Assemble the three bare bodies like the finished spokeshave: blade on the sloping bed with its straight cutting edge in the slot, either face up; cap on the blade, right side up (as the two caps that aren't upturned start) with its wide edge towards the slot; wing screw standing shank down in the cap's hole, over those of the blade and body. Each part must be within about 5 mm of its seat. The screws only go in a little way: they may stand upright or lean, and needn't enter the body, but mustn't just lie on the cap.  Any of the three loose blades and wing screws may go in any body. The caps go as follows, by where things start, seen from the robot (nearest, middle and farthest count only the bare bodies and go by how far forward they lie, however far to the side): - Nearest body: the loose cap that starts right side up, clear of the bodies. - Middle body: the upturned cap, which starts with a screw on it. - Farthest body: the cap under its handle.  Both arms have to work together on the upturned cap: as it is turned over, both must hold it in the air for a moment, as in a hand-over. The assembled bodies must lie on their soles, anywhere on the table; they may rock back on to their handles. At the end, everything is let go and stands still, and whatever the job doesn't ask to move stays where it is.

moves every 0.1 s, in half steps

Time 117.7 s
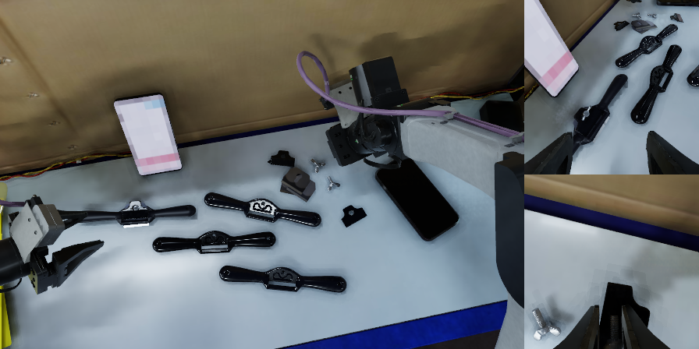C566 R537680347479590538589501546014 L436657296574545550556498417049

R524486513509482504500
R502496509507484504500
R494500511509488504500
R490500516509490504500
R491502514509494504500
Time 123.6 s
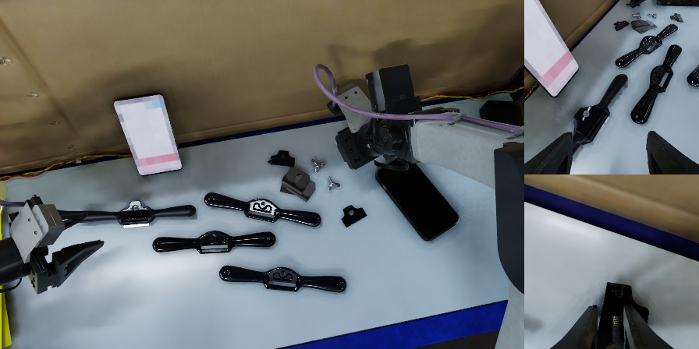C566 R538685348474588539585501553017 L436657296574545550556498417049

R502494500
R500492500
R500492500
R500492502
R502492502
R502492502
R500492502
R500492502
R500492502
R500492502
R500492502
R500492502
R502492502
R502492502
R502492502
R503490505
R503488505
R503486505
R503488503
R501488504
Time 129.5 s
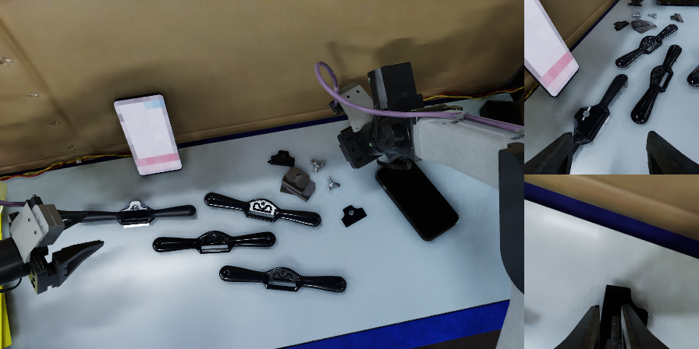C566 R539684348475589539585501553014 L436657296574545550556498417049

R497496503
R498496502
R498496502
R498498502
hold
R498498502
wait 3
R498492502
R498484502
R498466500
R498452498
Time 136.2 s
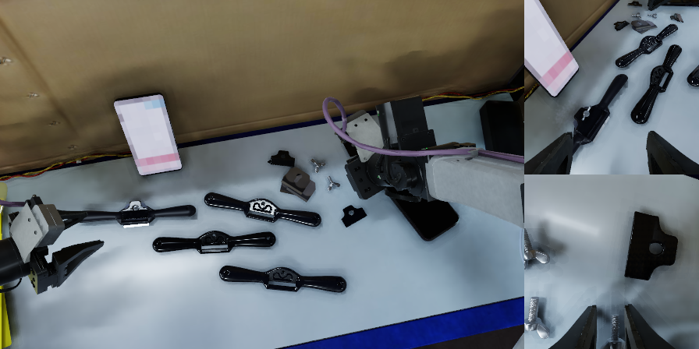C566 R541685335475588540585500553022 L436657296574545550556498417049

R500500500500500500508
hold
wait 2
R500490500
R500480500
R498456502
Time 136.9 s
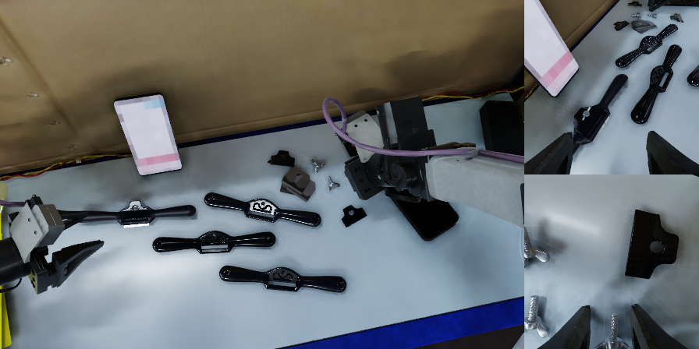C566 R542685334475589539585501553026 L436657296574545550556498417049

R498430502500502502500
R491420504498510502500
R481414512499520504500
R473430511495530505505
R473448502489536506505
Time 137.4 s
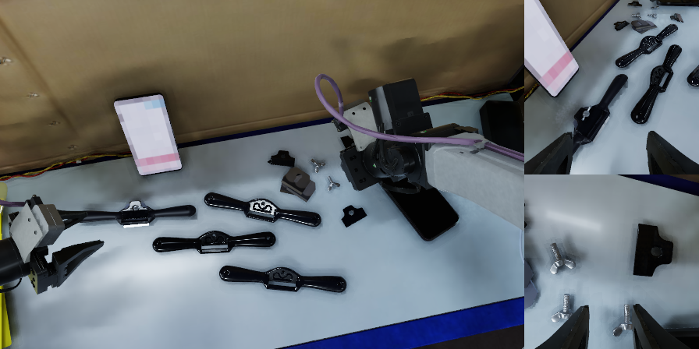C566 R539677334477590536588503548028 L436657296574545550556498417049

R474462498482544506507
R473468500482548506500
R473478502480552506506
R474492496476554505500
R475498494474554505506
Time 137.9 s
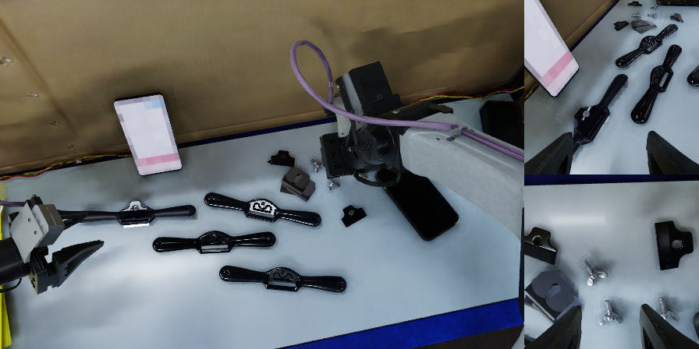C566 R531673333483594530597511520039 L436657296574545550556498417049

R475496493474556505500
R475492494474556505506
R475492494474556505500
R475492494475554503506
R473494490475554503500
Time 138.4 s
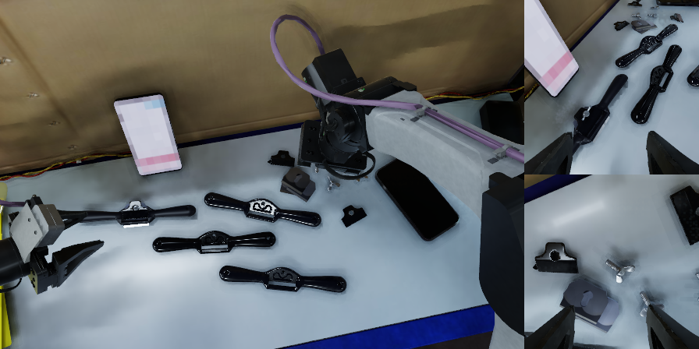C566 R524673333487597520598515488048 L436657296574545550556498417049

R476494489475552503506
R478494489477548501500
R486494491481540502500
R488494489483534502500
R488494489483530502500
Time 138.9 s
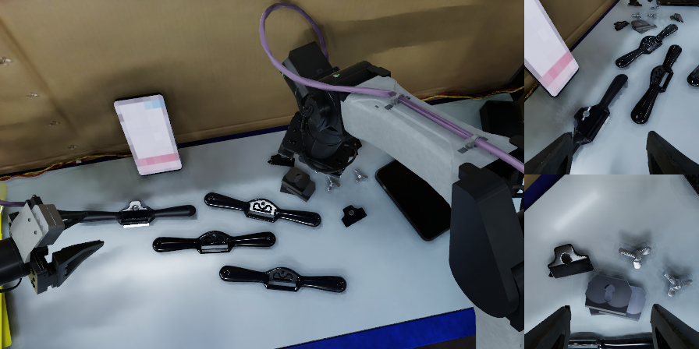C566 R520673332490599512592514462052 L436657296574545550556498417049

R485492493485528503500
R483492494487524503500
R485492493487522501505
R487494493489520502505
R493494494492514500500
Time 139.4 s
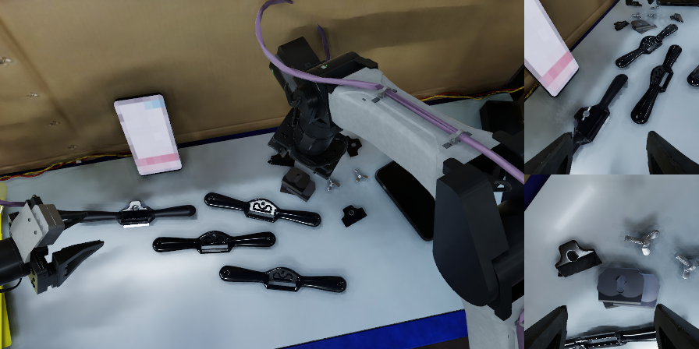C566 R517673331490599507585512449057 L436657296574545550556498417049

R497494493494508501500
R500492498
R500492500
R500492502
R500492502
R500492502
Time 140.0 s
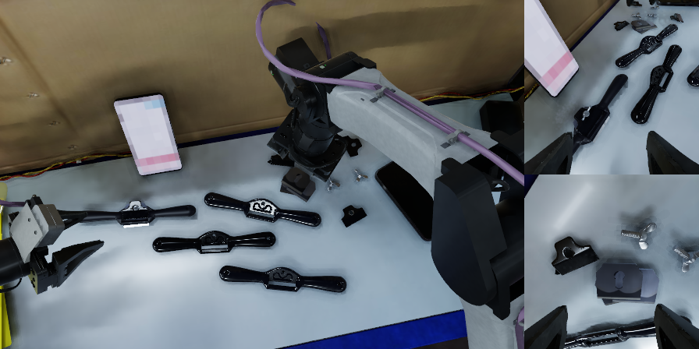C566 R517673330490599506584512447057 L436657296574545550556498417049

R500492502
R500494502
hold
hold
hold
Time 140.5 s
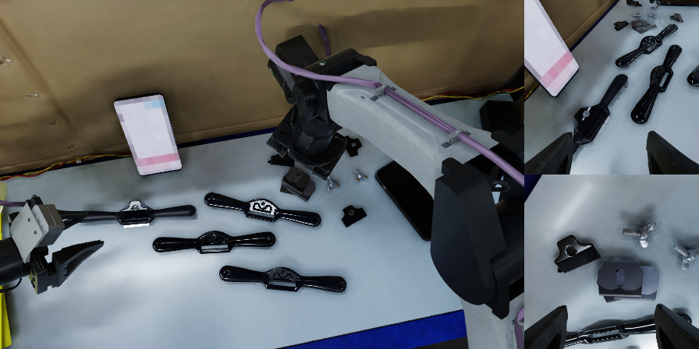C566 R516672330490599505584511447057 L436657296574545550556498417049

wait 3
R502506500
R502512500
R500516500
R500522498
R501528494
R504532493
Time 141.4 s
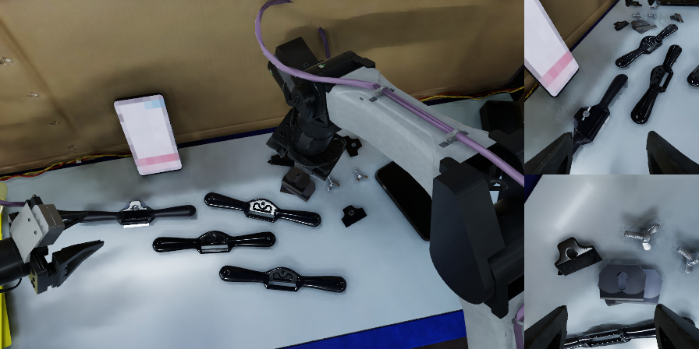C566 R516674331490599506584512447057 L436657296574545550556498417049

R504532493
R503530495
R503530495
R503530495
R503528495
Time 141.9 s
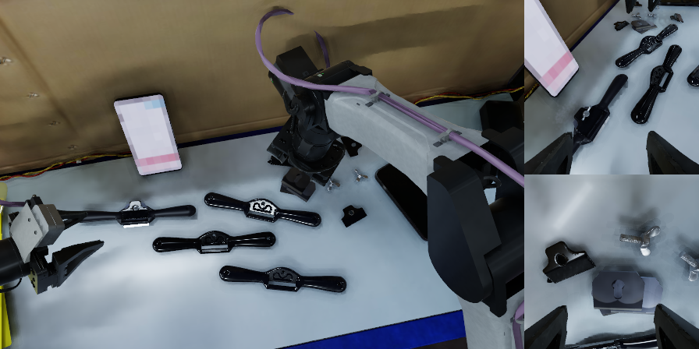C566 R516678330490599506584512447057 L436657296574545550556498417049

R503528497
R503530497
R503530495
R503532495
R503526495
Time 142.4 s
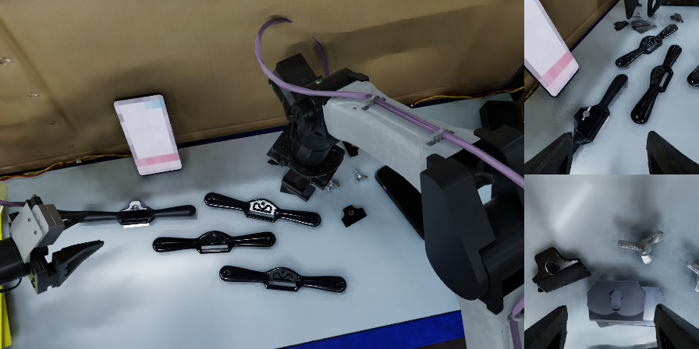C566 R516681330490599506584512447057 L436657296574545550556498417049

R503526497
R503526495
R503526495
R503524495
R503522495
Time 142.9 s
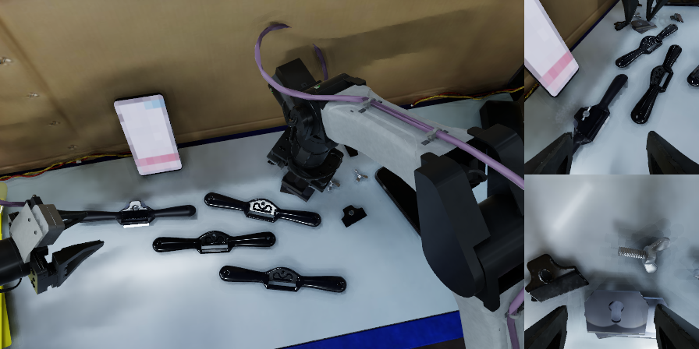C566 R516684330490599506584512447057 L436657296574545550556498417049

R503518495
R504514493
R504514493
R504514493
R504514493
R504514491
R504512491
R504512491
R504512493
R504512491
R504512493
R504512491
R504512491
R504512493
R504512493
R504512493
R504512493
R504512493
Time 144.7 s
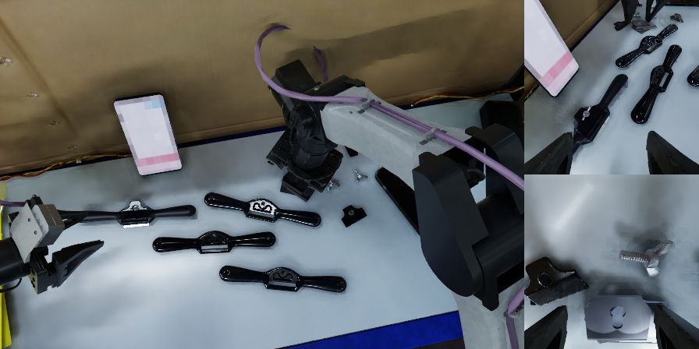C566 R516684330489599506584512447057 L436657296574545550556498417049

R504510493
R500500500500500500500
hold
R500498500
R500496502
R500494502
R500492502
R500490502
R500490502
R500490502
R500490502
R500490502500500500495
R500490502500500500495
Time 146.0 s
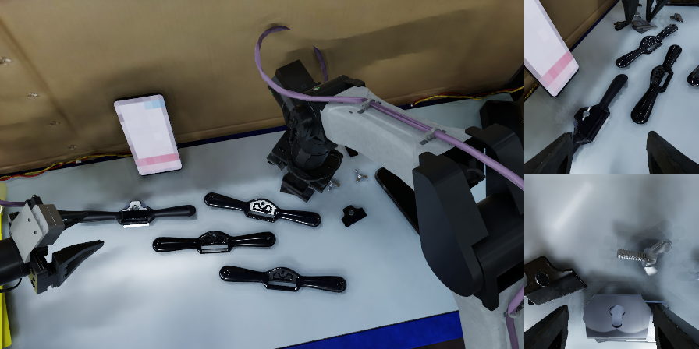C566 R516684330490599506584512447056 L436657296574545550556498417049

R500490502502500500491
R499492504502500500491
R499492504502500500491
R499492504502500500491
R499492506504500501491
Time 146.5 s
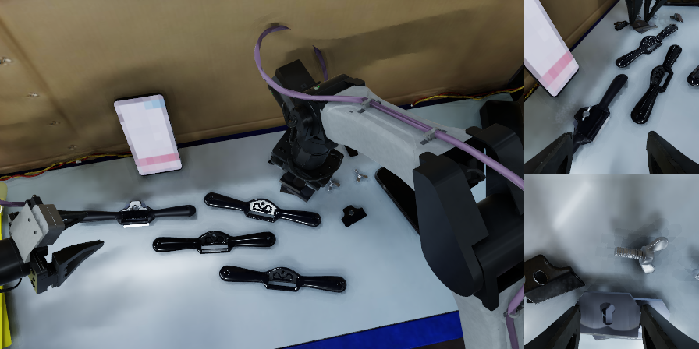C566 R517684330490599505584511447040 L436657296574545550556498417049

R497492505503500503491
R497492505503500503494
R496492507
R497492505
R497492505
R497492505
R497484505
R497474505
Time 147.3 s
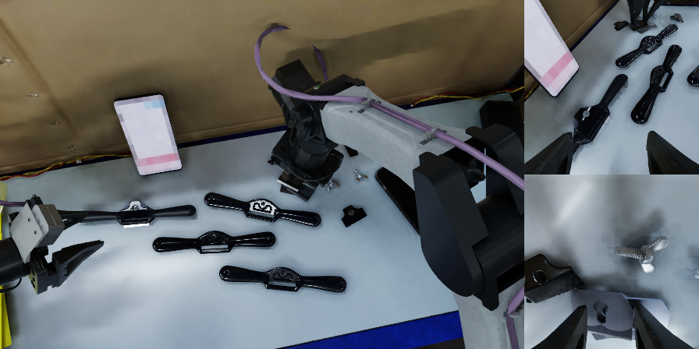C566 R517684330490599505584511447030 L436657296574545550556498417049

R497450505
R496424507
R493412505510498500500
R488408497515494497500
R481422484524488491500
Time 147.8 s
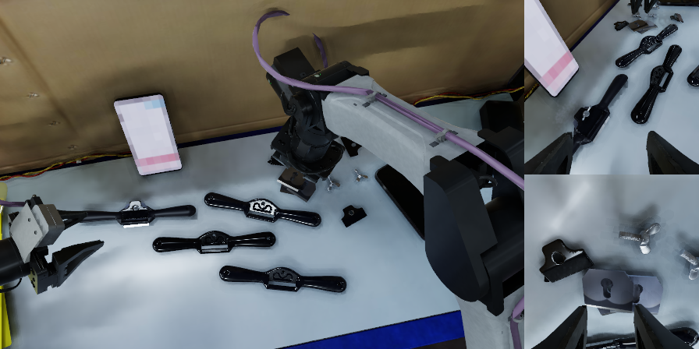C566 R516677329491599505585510448030 L436657296574545550556498417049

R472436478532484484500
R469456471539480480500
R471472473544480477500
R473478482548482478500
R471474492552482479500
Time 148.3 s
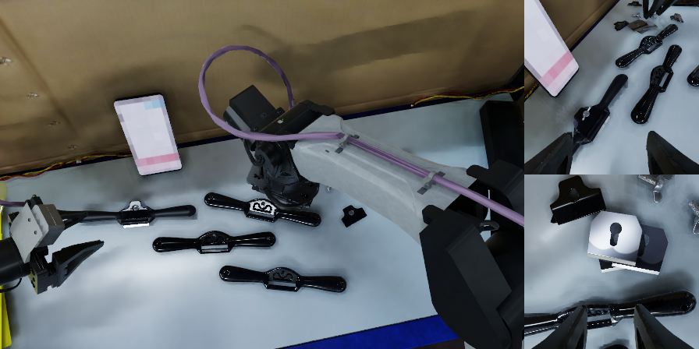C566 R509674319503598520593504464030 L436657296574545550556498417049

R472466498553482481500
R473462502550484484500
R478460507545488489500
R483462513541492490500
R487464514536494494500
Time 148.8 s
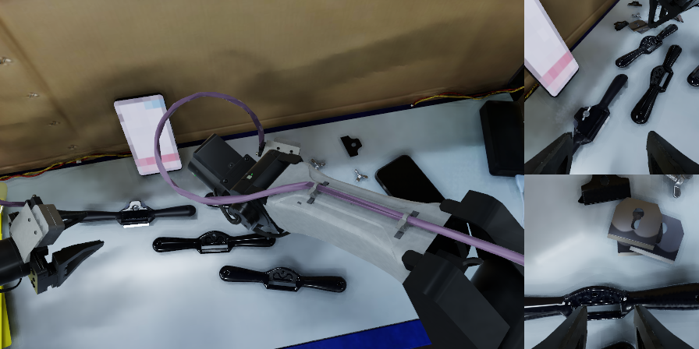C566 R504674315510592538597500475030 L436657296574545550556498417049

R490464510532494495500
R490464508530492494500
R490462508528494496500
R488462508528494496500
R489464506526492495500
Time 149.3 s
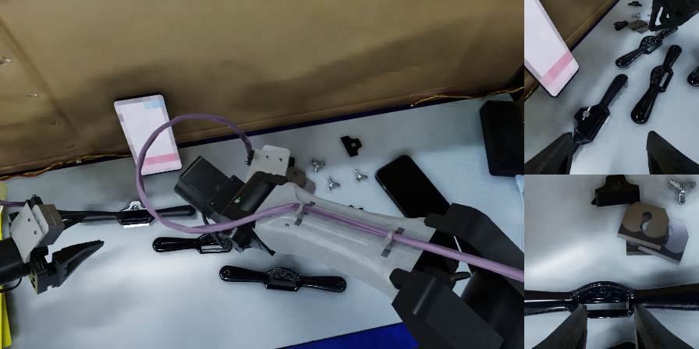C566 R502674314512587548598498479030 L436657296574545550556498417049

R494466507523494499500
R498466510518496500500
R501464515516498501500
R499462514514498503500
R499464514514498503500
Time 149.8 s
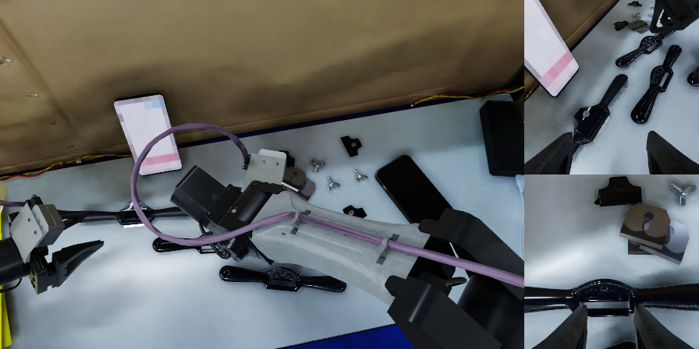C566 R501674313513585552598496481030 L436657296574545550556498417049

R497464512514498503500
R499464512514500503500
R499464512514500503500
R499464512514500503500
R497466512512500503500
R497466512512498503500
R497466512512498503500
R497466512512500503500
R497464512512498503500
R497464512512498503500
R497466512512498503500
R497466512512500503500
R497466512512500503500
R497466512512498503500
R497464512511500505500
R497466512512500503500
R497466512512498503500
R497466512512500503500
R497466512512500503500
R497466512512500503500
R501466515509502504500
R504466519505504505500
R514470530492512508506
R518474539481518510506
R527484545468524514508
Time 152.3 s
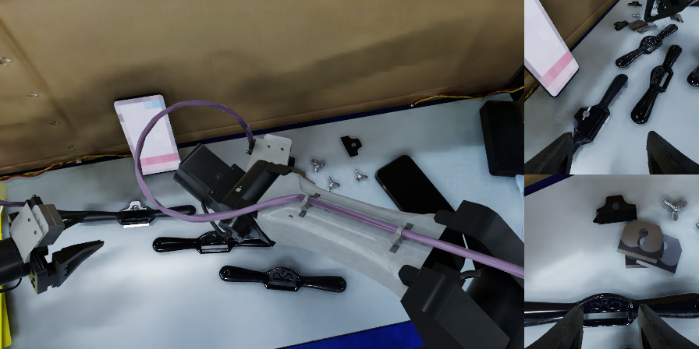C566 R502669319513586549597500476037 L436657296574545550556498417049

R533504536459526511505
R538526521451524508508
R541534511445524507505
R538530506447522507508
R532524505451522508505
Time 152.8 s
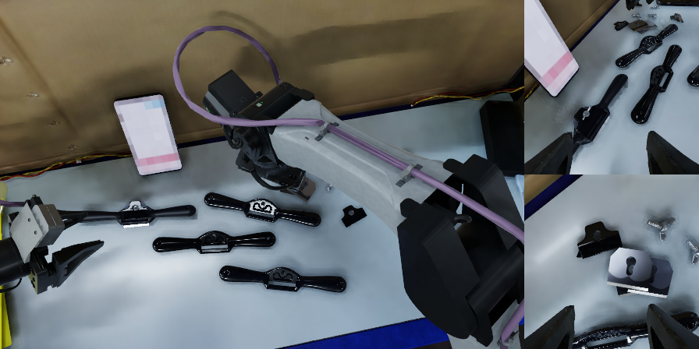C566 R509670329512596525592499460048 L436657296574545550556498417049

R528520496458518505500
R523518491462514504505
R519516488467512503505
R516516491471510502500
R518514494473510502500
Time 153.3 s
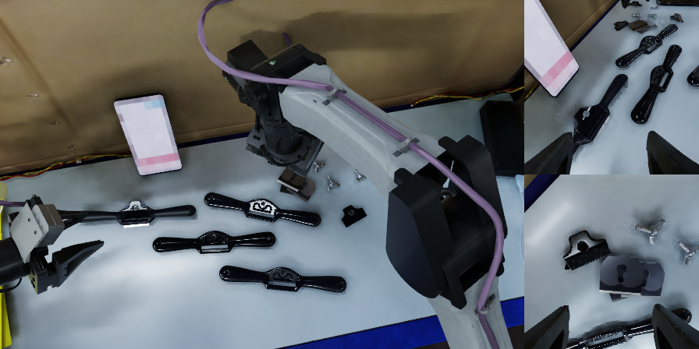C566 R512671331509599508588495452054 L436657296574545550556498417049

R516514493475510501500
R516514493477510501500
R518514494477510501500
R515514489482508500500
R511514488486506499500
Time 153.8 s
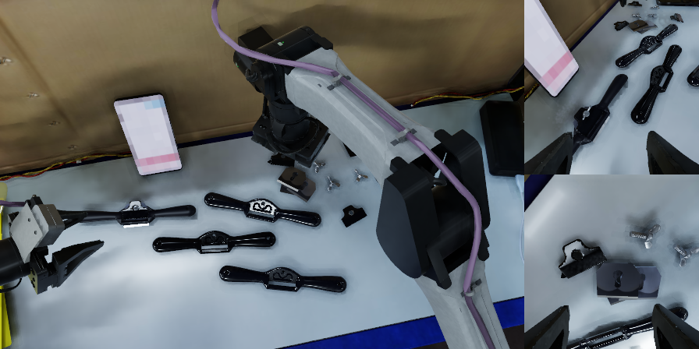C566 R514671333508600499586493449054 L436657296574545550556498417049

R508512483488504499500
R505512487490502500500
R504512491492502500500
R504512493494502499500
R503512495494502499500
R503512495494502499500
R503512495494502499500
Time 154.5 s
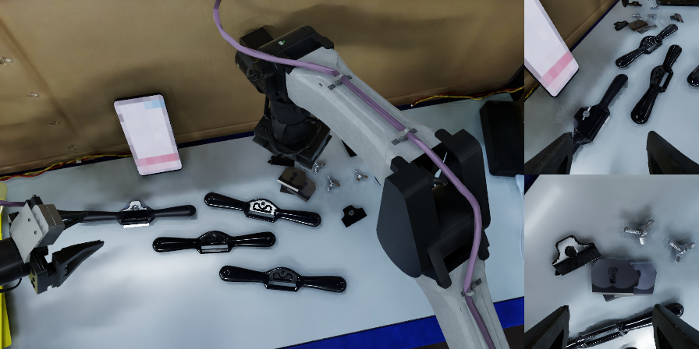C566 R514671332508600497585492449054 L436657296574545550556498417049

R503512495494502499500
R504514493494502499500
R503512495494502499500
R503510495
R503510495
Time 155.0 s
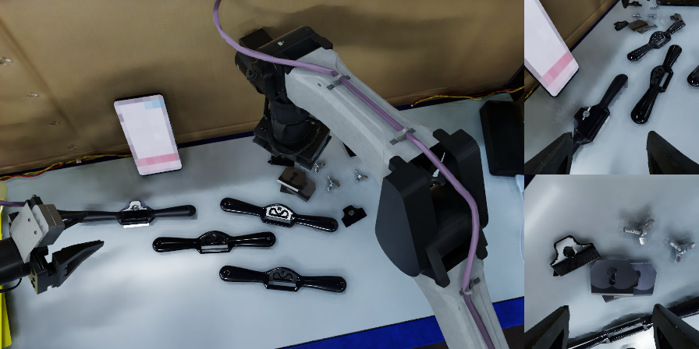C566 R514672332508600496585491449054 L436657296574545550556498417049

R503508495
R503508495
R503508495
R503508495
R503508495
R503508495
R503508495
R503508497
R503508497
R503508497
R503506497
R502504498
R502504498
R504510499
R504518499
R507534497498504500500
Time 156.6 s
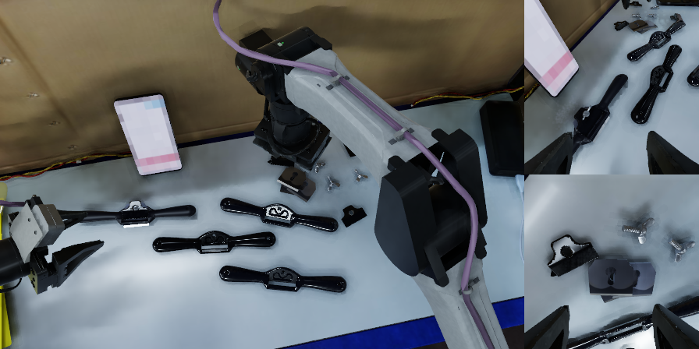C566 R514673331509600495585490448054 L436657296574545550556498417049

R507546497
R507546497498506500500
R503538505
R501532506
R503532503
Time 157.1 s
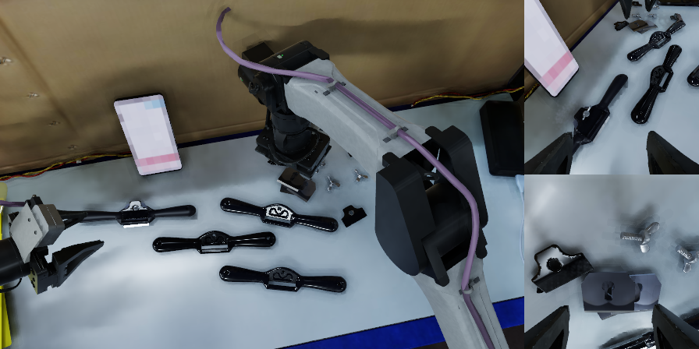C566 R515678330509599494584489447054 L436657296574545550556498417049

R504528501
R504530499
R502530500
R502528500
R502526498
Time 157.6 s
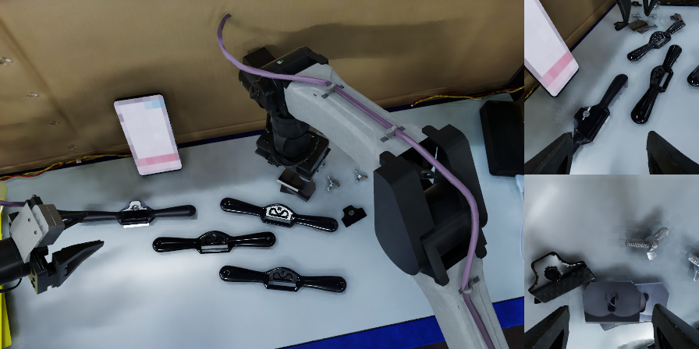C566 R515681331509599495584490447054 L436657296574545550556498417049

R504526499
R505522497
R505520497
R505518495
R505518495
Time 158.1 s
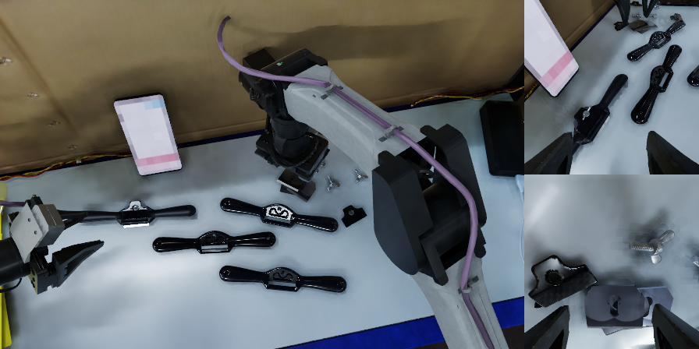C566 R515682331508600495584490447054 L436657296574545550556498417049

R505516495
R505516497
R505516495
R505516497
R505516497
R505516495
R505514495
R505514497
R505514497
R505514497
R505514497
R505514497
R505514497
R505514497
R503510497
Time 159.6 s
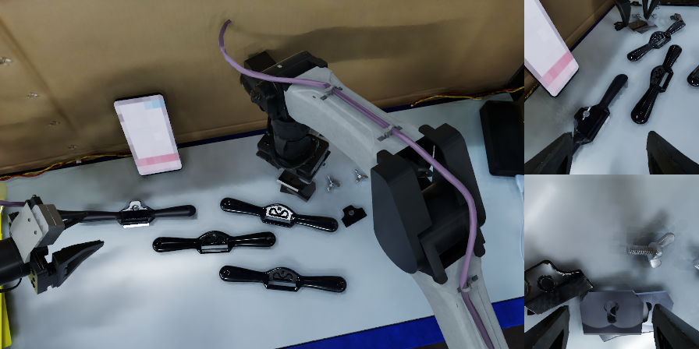C566 R515684331509599494584489446054 L436657296574545550556498417049

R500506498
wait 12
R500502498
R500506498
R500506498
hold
